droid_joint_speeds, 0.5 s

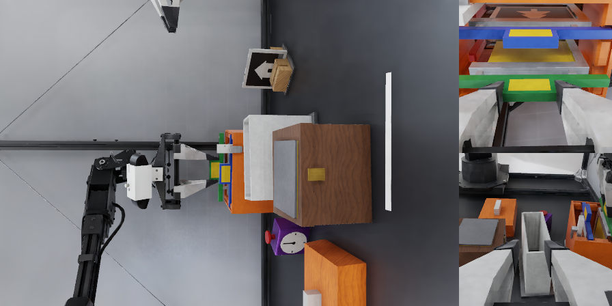R joints -68 -12 60 -74 -70 37, 186 -185 225, 3 100 -7, 100 -3 6, 20. L joints 39 39 -39 0 90 136, 337 50 150, 0 0 -100, 12 99 0, 40. Camera -297 11 227, 98 1 -17, -17 0 -98

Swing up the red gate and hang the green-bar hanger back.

[0.00, 0.00, 0.00, 0.00, 0.00, 0.00, 0.66, 0.00, 0.00, 0.07, 0.00, -0.07, 0.00, 1.00]
